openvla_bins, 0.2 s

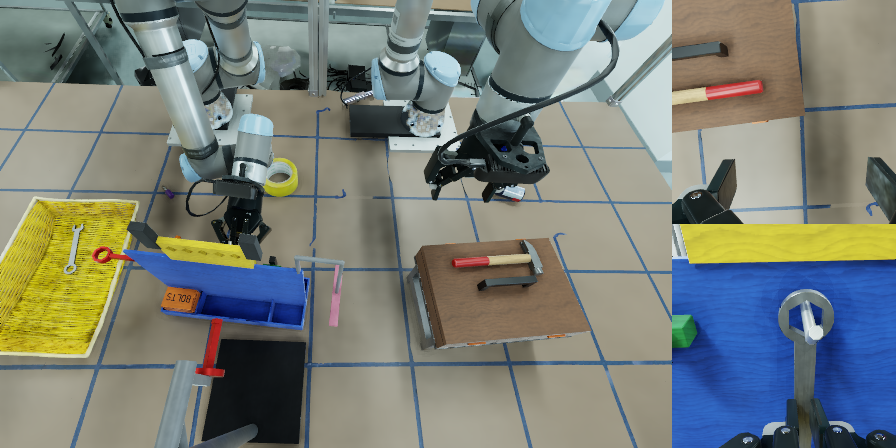R -218 81 693, -12 99 -8, -99 -12 1, 13. L 220 -46 563, -4 59 81, -100 -4 -1, 87. Camera 813, 5 -48 -87

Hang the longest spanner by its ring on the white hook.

128 131 127 124 128 128 0 128 128 128 128 128 128 254
